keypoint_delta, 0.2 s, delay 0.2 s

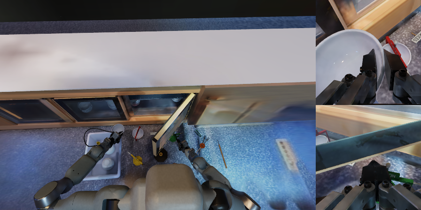R 170 1288 395, -49 42 77, 84 0 53, 0. L -291 1229 433, 41 57 71, 79 17 -59, 11. Camera 1508, 1 87 50, 100 -1 0

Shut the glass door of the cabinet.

R493500506 L500498500490498508507502495
